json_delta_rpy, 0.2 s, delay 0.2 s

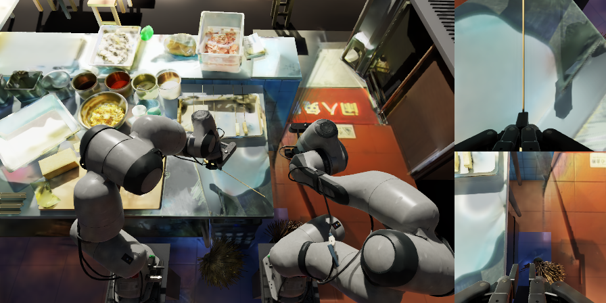R 392 -357 219, 25 0 -97, 0 -100 0, 17. L 409 -28 86, -14 -20 -97, -82 57 0, 2. Camera -184 -33 1255, 50 -2 -86, 0 -100 3

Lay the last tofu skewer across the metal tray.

{"left": {"position": {"x": 19.9, "y": -1.6, "z": 0.2}, "rotation": {"roll": -0.2, "pitch": 0.1, "yaw": 8.4}}}
